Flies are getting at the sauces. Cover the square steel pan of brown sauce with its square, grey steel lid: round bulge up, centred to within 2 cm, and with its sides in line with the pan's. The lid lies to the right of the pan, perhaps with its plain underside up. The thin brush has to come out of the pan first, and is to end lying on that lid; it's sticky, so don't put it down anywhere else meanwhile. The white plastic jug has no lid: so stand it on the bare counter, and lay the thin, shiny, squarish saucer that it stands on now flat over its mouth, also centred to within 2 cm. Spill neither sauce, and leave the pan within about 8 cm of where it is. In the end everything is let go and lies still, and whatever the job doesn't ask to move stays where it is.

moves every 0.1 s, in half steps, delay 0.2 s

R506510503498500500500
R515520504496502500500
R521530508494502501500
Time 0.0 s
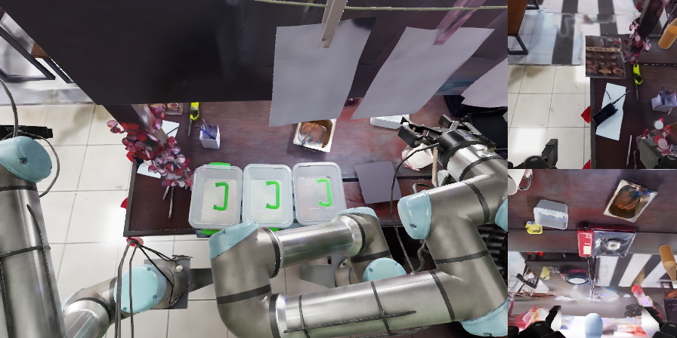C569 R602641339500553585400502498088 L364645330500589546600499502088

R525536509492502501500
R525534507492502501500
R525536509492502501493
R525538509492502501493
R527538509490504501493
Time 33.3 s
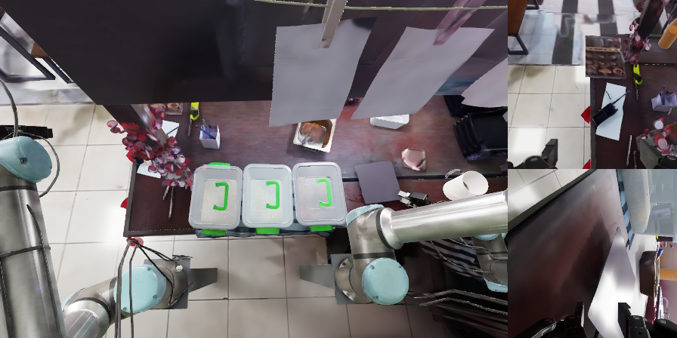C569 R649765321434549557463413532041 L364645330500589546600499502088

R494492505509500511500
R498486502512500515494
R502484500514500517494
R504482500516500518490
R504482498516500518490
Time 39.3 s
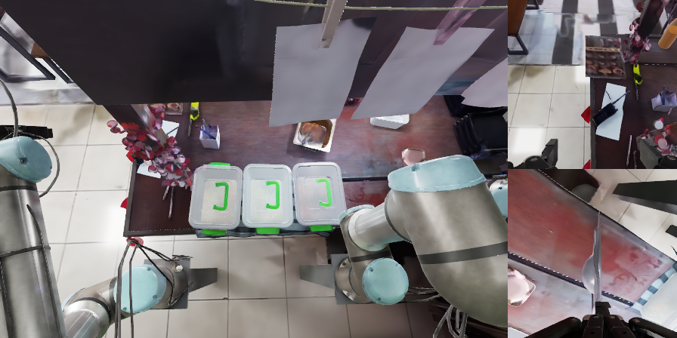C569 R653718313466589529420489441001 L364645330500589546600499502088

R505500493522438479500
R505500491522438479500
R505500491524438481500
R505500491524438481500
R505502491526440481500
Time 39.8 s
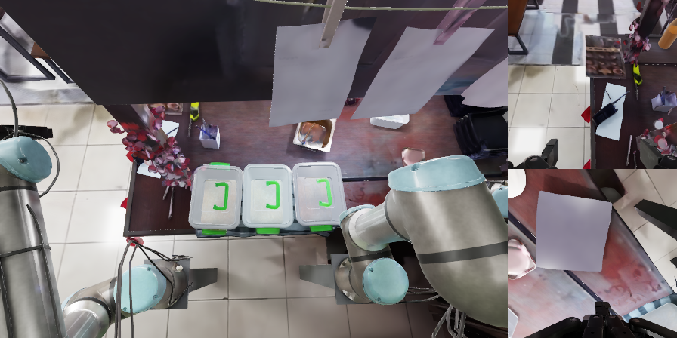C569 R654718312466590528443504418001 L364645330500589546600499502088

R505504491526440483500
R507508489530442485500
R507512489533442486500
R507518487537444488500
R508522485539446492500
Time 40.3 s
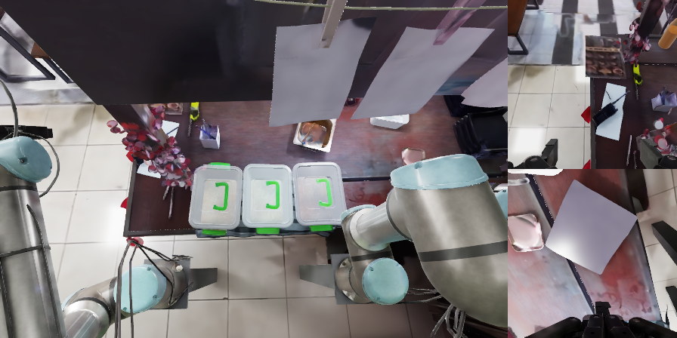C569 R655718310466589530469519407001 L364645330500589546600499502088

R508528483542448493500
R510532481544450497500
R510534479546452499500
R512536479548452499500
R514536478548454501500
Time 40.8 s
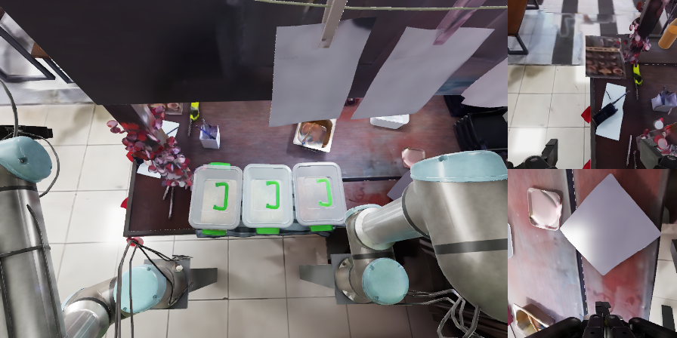C569 R656723307459583538499541409001 L364645330500589546600499502088

R514538478548456501500
R510530483538466502500
R510530483536470502500
R510532483535474504500
R512536483535474504500
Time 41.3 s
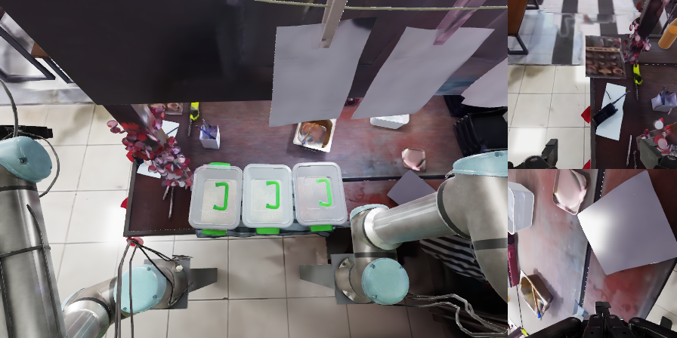C569 R658728304449573546518561423001 L364645330500589546600499502088

R512538481533478506500
R512540481533480506500
R512542481531484509500
R512542481531484509500
R510542481529488509500
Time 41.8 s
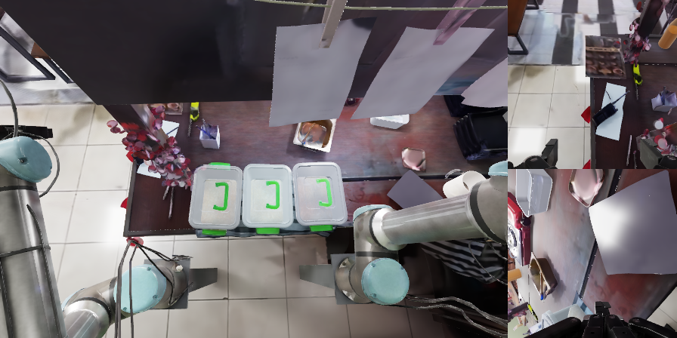C569 R659733302442564550524573436001 L364645330500589546600499502088

R510542483527490509500
R510544483525492509500
R510544483525492511500
R510544483525492511500
R512542483523494511500
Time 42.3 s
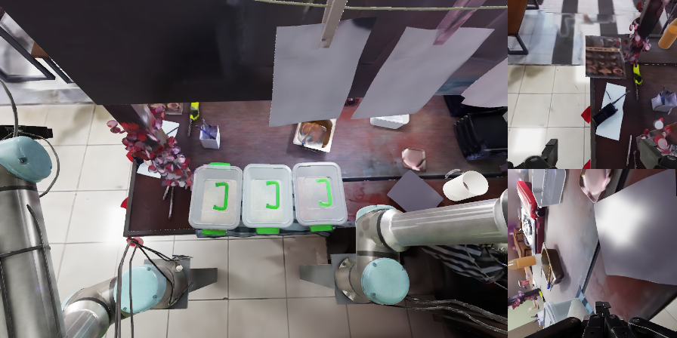C569 R660740299435552556524583450001 L364645330500589546600499502088

R512542483523494511500
R512544483521496512500
R510544483521496512500
R510544481521496512500
R508538485519498510500
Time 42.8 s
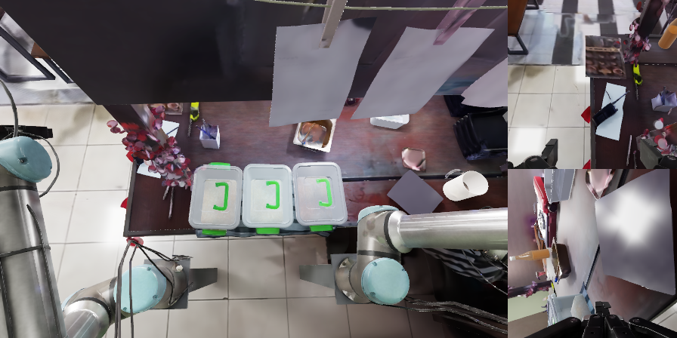C569 R662746296430541559520590461001 L364645330500589546600499502088

R508538485519498510500
R508538485519498512500
R508540483519496512500
R510542483521496512500
R510544481521496512500
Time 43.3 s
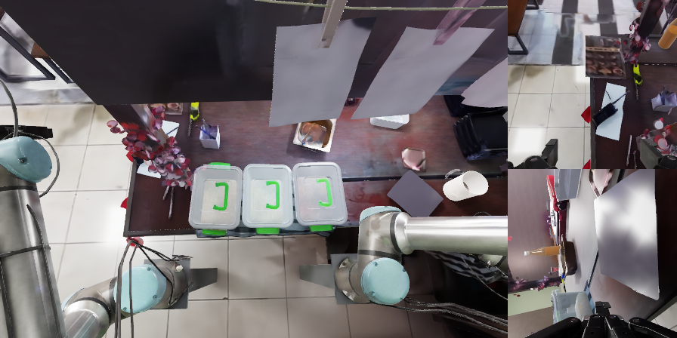C569 R663752294428531562515595471001 L364645330500589546600499502088

R508538485517496510500
R508536485517496510500
R507534487515498510500
R507532487515498510500
R507530487515498508500
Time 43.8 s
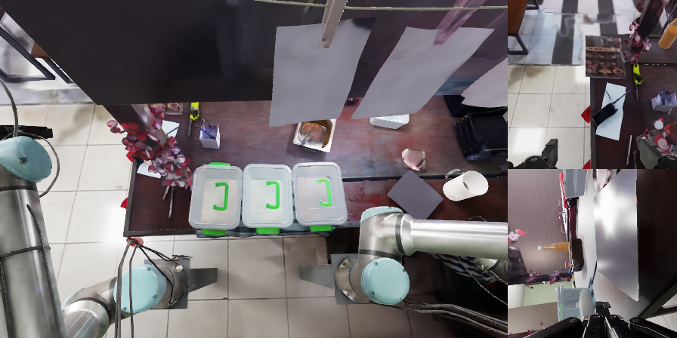C569 R665757291425520563510598481001 L364645330500589546600499502088

R507528487515498508500
R507526489513498507500
R505524489513498507500
R505522491511498507500
R503520492509498505500
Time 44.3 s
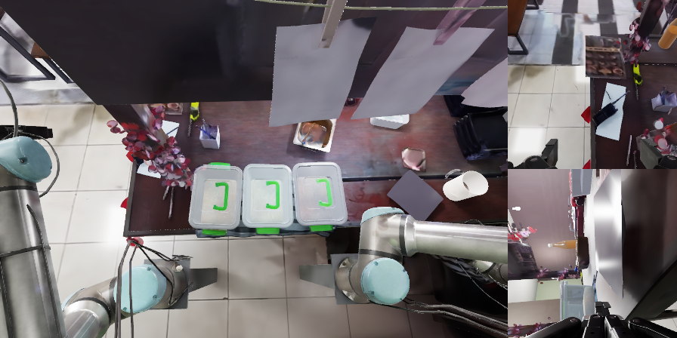C569 R666761289423512563506599489001 L364645330500589546600499502088

R503518494509498505500
R503516494507498505500
R503516494507498505500
R504514496506500503500
R504514496506500503500
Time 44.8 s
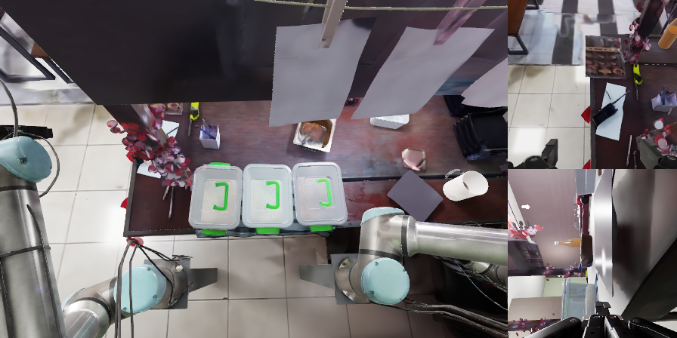C569 R666764288423508563504600493001 L364645330500589546600499502088

R502512496504500504500
R502510496
R502510496504498504500
R502510496
R502510496
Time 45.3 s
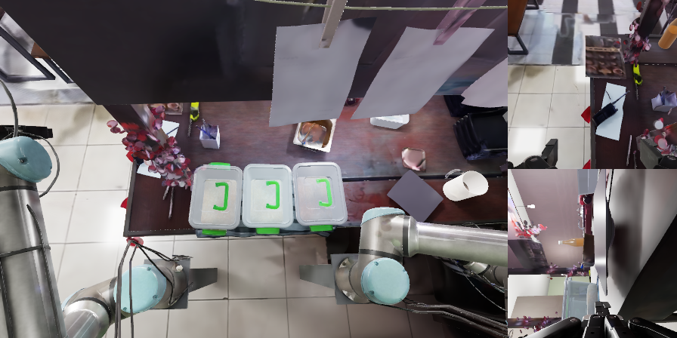C569 R667766288422504563502600496001 L364645330500589546600499502088

R502510498504500502500
R502508498
R502508498504500502500
R502508498
R502510498504500504500
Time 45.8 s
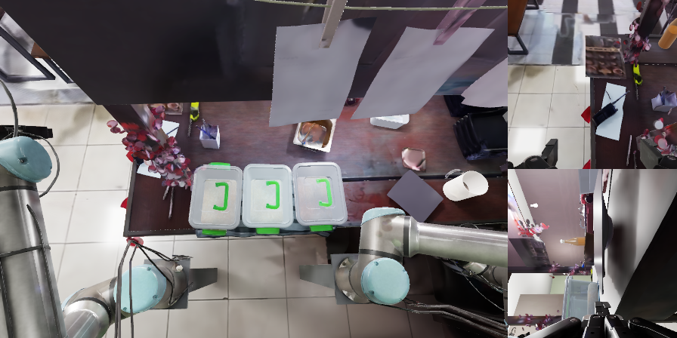C569 R667767287422503563501600498001 L364645330500589546600499502088

R502510496
R502508498
R500506498
R500504498
hold
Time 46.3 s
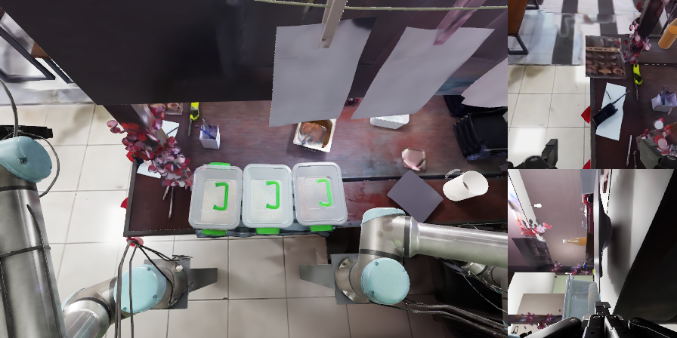C569 R667768287422501563500600499001 L364645330500589546600499502088

hold
hold
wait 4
R506486499495500492514
R514472498488502485509
R527460509477506472521
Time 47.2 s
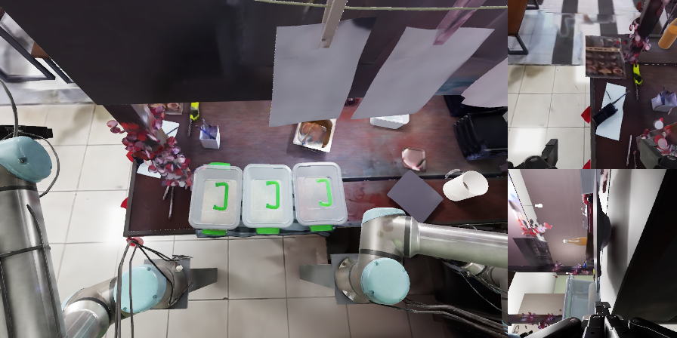C569 R667768286422500563500600499001 L364645330500589546600499502088

R540452518470510463521
R543462527470512465518
R542476536472512469519
R538488538477510474510
R535496540481508478508
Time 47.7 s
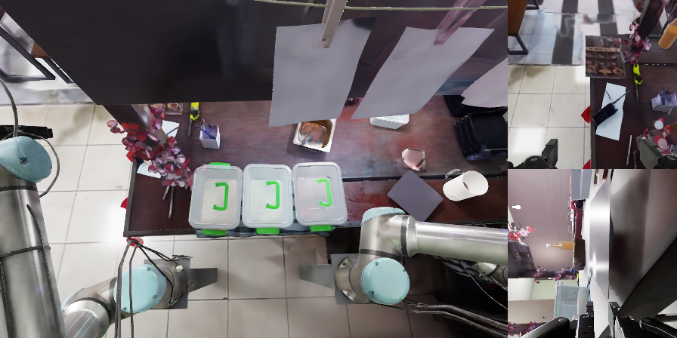C569 R672763288426519564514598487022 L364645330500589546600499502088

R533500541482508482500
R530502537484508484500
R530504537484508484508
R530504539486508483508
R530504539486508483508
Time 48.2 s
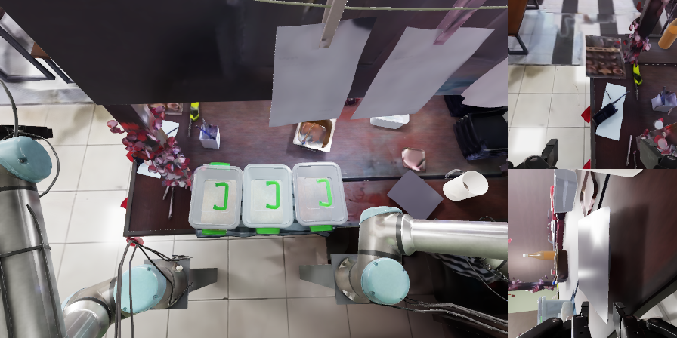C569 R677763294431533565523594477030 L364645330500589546600499502088

R531504541484506484508
R531504541484506484500
R524502532489506487500
R518502534489506487500
R510504537491506489500
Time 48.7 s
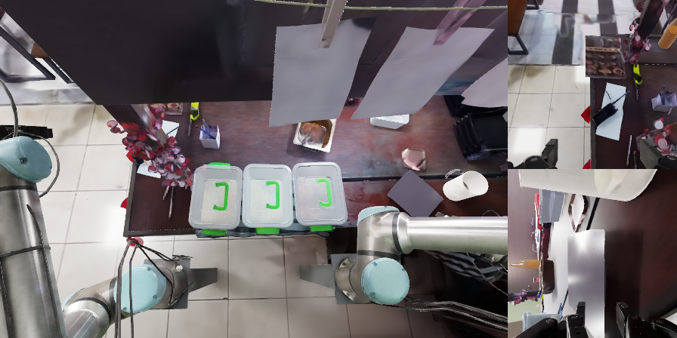C569 R681764300437543564529590468038 L364645330500589546600499502088

R506504538491504489500
R498502536493502493500
R490502533495502494500
R485500530
R483500526
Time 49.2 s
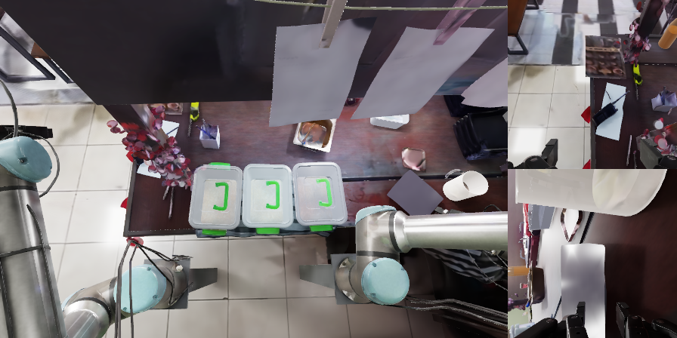C569 R682765304440549564533587464038 L364645330500589546600499502088

R483498524
R482498522
R484498520502500500500
R484496520
R486496518502500502500
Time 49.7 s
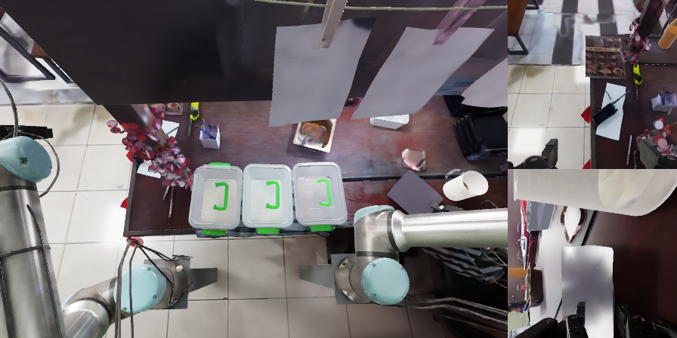C569 R679765308441550564533587463038 L364645330500589546600499502088

R488496515
R489494513502500504500
R491494511504500504500
R491492511504500504500
R491494511506500503500
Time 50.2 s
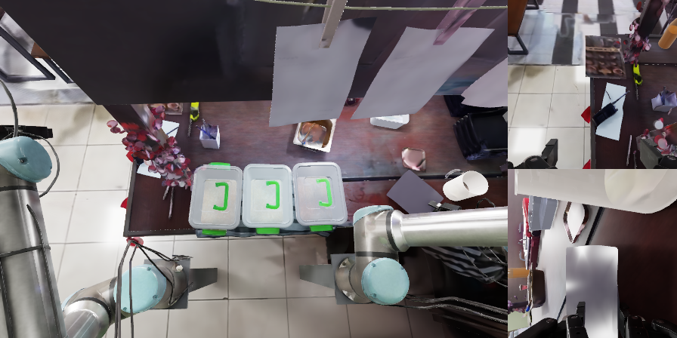C569 R677765311440548564532588464038 L364645330500589546600499502088

R493494511504500504500
R493494509504500504500
R493492509507500507500
R491490511509500509500
R493490509511500511493
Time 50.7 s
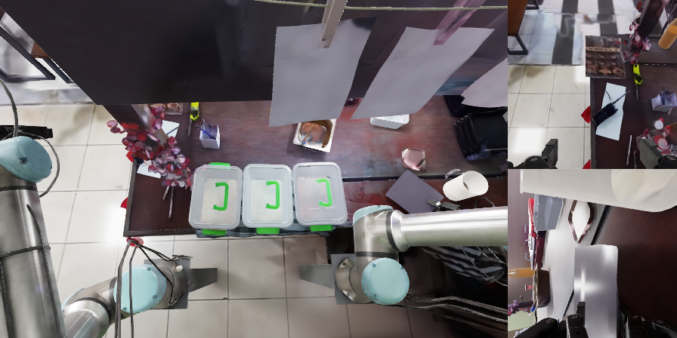C569 R676764312440545566530589467038 L364645330500589546600499502088

R497490506513500513493
R498492502513500513490
R502492500515500512490
R502492498515500512492
R504492498515500512493
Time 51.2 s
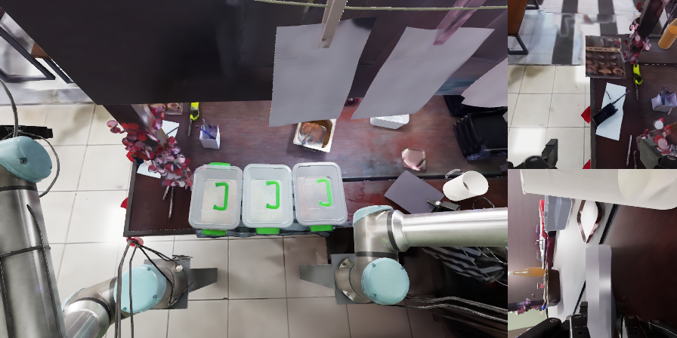C569 R675763313437537568525593472031 L364645330500589546600499502088

R502494498511500509495
R502496500507500507500
R502498500504500504475
R502498500502500502476
R502498500500500502476
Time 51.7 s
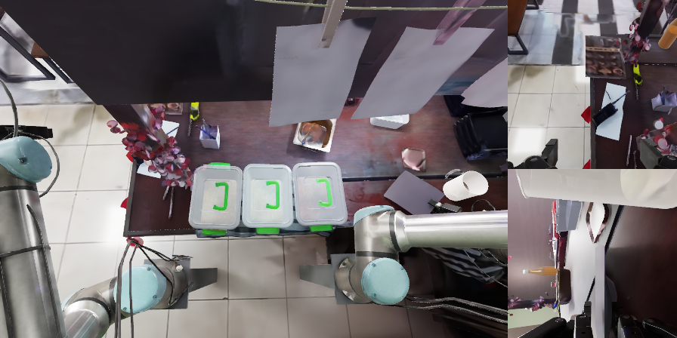C569 R676762312435530570520595478025 L364645330500589546600499502088

hold
R500500500500500500488
R500500500500500500490
R500500500500500500490
R500500500500500500490
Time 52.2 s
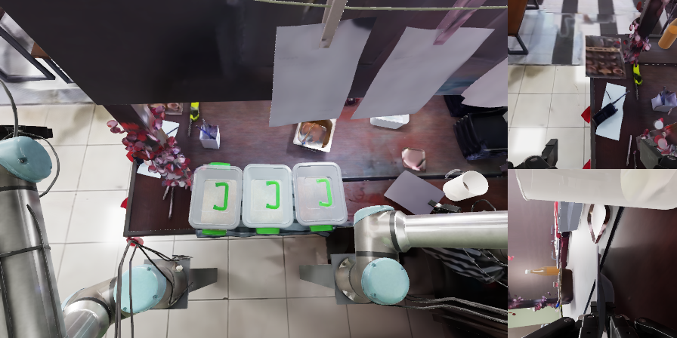C569 R676762312435529570519596479011 L364645330500589546600499502088

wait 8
R492482499490504501490
R486464498482508502490
R475434495468514504490
R469412491458520505490
R462398488451524507490
R458392489445526508490
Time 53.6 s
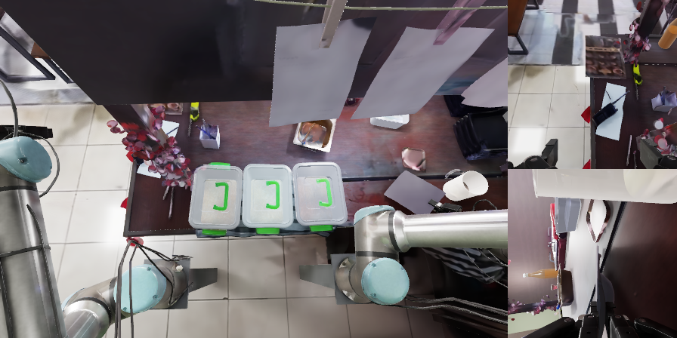C569 R674757312437534570517594469011 L364645330500589546600499502088

R458396487445530510490
R458402487443530512490
R462414486445534514490
R464424488447536516490
R466436488450538518490
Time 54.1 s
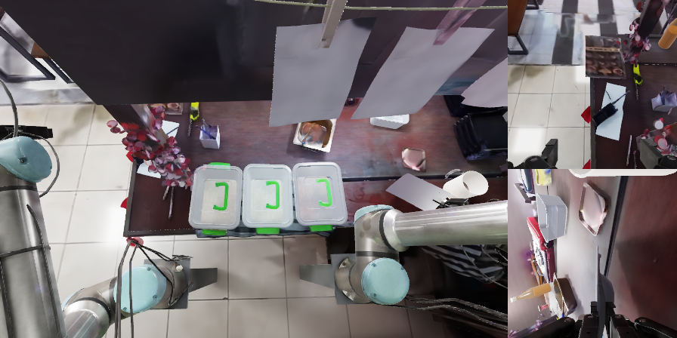C569 R668741310445550566506582442011 L364645330500589546600499502088

R470446487452540519490
R473456489454540519490
R475464489454542521490
R477470489456542521490
R477472489456544523490
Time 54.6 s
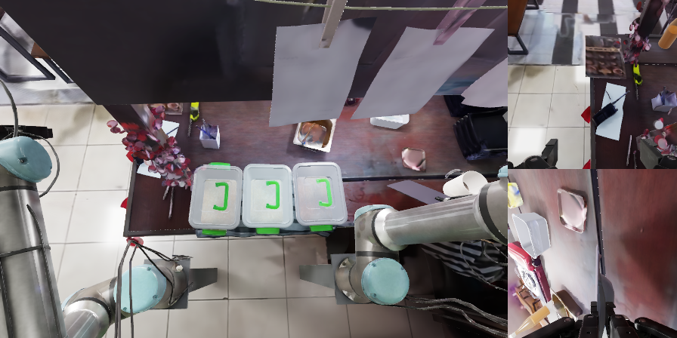C569 R664733308451561562487566426011 L364645330500589546600499502088

R477476489456544523490
R479478488458546525490
R479480488461546526490
R481482488463546526490
R483486490465546528490
